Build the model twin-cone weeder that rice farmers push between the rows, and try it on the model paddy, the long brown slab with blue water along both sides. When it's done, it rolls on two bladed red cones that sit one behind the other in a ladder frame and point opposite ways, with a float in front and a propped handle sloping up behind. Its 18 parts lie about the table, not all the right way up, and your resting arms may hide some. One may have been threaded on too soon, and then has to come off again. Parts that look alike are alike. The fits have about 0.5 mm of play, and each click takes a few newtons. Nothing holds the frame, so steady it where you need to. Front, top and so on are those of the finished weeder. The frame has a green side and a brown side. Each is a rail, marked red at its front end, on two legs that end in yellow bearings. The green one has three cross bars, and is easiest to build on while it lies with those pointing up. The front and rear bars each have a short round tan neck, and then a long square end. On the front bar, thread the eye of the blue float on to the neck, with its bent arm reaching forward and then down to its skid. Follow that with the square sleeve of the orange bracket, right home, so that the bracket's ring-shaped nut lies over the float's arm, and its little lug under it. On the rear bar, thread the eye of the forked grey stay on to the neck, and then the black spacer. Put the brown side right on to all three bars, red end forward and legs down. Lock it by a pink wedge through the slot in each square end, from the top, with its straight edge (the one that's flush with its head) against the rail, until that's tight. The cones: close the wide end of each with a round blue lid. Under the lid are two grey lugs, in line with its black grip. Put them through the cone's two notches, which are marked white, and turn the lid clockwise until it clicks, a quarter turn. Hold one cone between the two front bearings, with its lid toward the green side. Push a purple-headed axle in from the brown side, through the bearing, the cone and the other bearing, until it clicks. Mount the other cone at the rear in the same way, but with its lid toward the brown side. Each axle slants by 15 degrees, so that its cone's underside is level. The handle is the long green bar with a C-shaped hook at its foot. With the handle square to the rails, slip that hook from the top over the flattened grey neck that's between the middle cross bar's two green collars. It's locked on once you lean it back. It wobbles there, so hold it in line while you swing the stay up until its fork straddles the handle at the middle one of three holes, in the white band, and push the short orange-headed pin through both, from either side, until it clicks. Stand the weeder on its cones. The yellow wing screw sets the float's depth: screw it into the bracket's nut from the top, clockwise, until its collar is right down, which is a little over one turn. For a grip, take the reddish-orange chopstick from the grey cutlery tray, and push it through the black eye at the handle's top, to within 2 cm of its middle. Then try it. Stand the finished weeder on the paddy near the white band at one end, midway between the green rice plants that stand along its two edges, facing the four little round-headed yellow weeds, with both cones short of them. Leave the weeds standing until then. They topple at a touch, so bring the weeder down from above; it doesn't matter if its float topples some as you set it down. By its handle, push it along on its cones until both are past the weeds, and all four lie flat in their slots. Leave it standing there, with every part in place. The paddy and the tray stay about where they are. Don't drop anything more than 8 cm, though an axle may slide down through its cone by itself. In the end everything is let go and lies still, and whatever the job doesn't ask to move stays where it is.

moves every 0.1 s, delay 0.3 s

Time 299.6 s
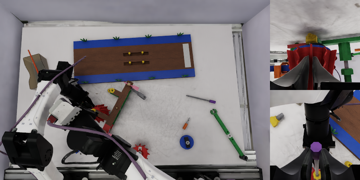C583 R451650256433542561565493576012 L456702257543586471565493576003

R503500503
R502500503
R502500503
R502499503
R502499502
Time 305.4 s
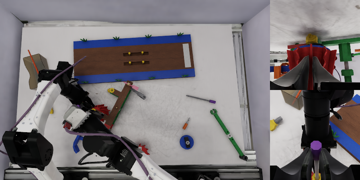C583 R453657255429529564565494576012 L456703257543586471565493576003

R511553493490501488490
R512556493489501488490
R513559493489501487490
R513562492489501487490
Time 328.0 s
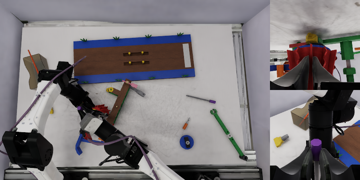C583 R454656253420502560560495580012 L456702257544585471565493576003

R503538499495498493490
R503541499495498492490
R503545499494498491490
R503547499494499490490
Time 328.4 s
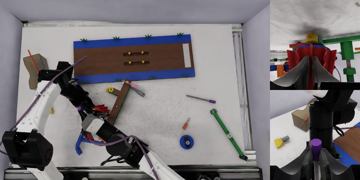C583 R455656253419499559559495581012 L456702256544585471565493576003

R503550499493499489490
R504553499493499489490
R504556498493498488490
R504559498492498487490
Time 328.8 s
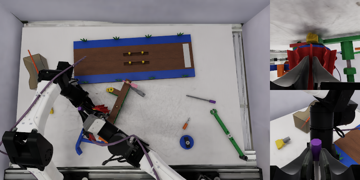C583 R455656253419498558558495581012 L456702256544585471565493576003

R504562498492498486490
R504566499491499486490
R504569498491499485490
R504572498490499484490
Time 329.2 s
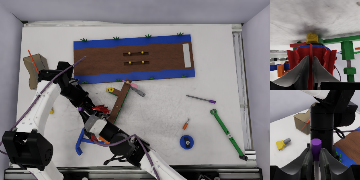C583 R455655253418496557557495582012 L456702256544585471565493576003

R504572499490499483490
R504572499490499483490
R504572499489499483490
R503572499489499483490
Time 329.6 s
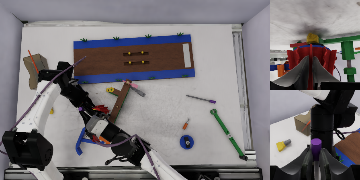C583 R455655253418494557557495582012 L456702256544585470565493576003

R503572499489499482490
R503572499489500482490
R503572500489500482490
R503572500489500482490
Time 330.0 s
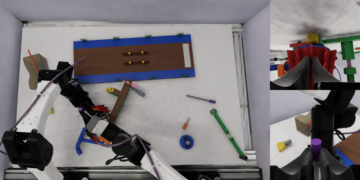C583 R456655253418493556557495582012 L456702256544585470565493576003

R503572499489500482490
R503572499489500482490
R503572499489500482490
R503572499489500482490
R503572499489500483490
R500500500500500500490
hold
R500502500
R500503500
R497507501498500496490
R495510501496500493490
R493512502495500491490
R489508503495500491490
R487503504496500492490
R488502503497500494490
R490502502499500496490
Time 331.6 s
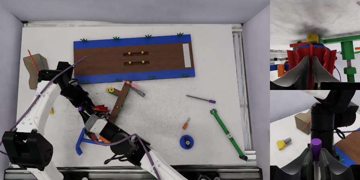C583 R455655253417497556556495582012 L456702256544585471565493576003

R492501502
R493500502
R493500503
R493500502
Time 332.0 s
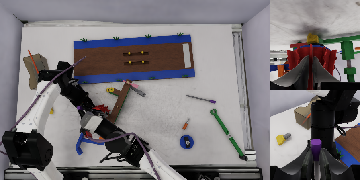C583 R454656254417504556556495583012 L456702256544585471565493576003

R493500502
R495499502
R497499501
L500499498
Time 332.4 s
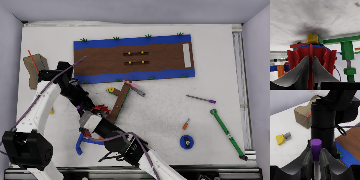C583 R453656254417504556556495583012 L456703257543586471565492576003

L500499498
L500499498
L500499499
R500501501 L501499499
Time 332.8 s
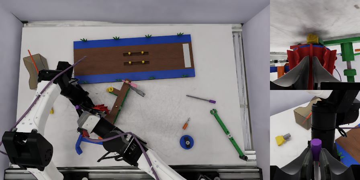C583 R452656254418504556556494583012 L456703257543586472565492576003

L501499499
R501503500 L501499499
R501504500
R503506501
R504507502
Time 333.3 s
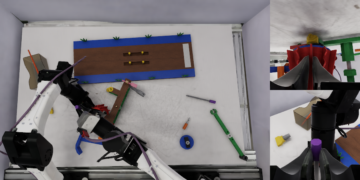C583 R452656254418504557556493582012 L456703257543586472565492576003

R504508502
R504509501
R504510499
R504511498
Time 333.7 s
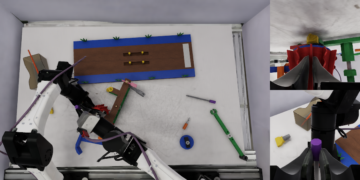C583 R452656254418503557556493582012 L456703257543586472565493576003

R505513498
R505516498
R505516498
R505516498
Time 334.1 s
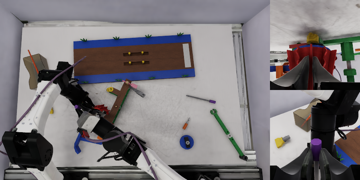C583 R452656255418502557556493582012 L456703256543586471565493576003

R505516498498500498490
R505516498497500498490
R504515498497500497490
R503514498497500497490
